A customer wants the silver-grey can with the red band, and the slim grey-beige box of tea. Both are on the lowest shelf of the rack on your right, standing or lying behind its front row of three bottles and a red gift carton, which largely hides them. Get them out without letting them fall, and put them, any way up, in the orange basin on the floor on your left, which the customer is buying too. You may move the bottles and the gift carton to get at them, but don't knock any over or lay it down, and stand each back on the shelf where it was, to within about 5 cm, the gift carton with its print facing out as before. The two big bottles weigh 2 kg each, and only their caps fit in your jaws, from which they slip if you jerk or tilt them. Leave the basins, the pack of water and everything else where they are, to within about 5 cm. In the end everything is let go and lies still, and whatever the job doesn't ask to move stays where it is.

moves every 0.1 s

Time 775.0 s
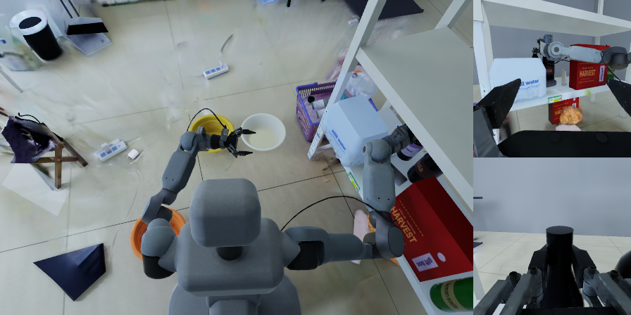C560 R705743427591500541541501409027e623758307 L519758415596479482481499402101e416788346

R500519500
R500516500
R500513500e496508502
R500508500499500500535e497506502
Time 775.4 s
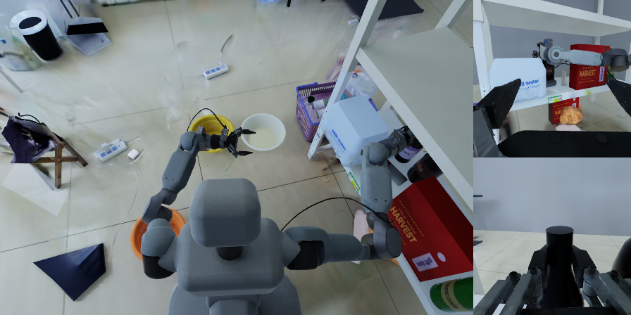C560 R705748427591500541541501409029e622760307 L519758415596479482481499402101e416788346

R501505500500501501535
R501504500500501501529
R500512500499500502511
R499514501
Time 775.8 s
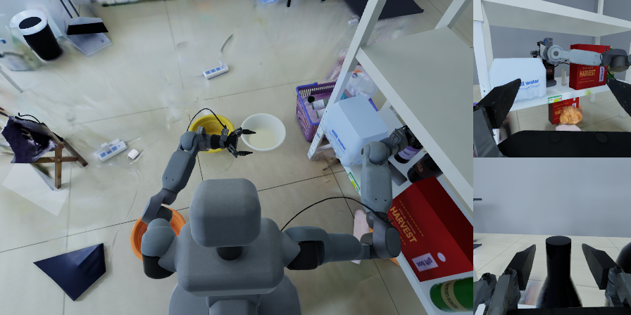C560 R705746427592499540540502408061e622761308 L519758415596479482481499402101e416788346

R499513501
R500509501
R500506500
R500504500
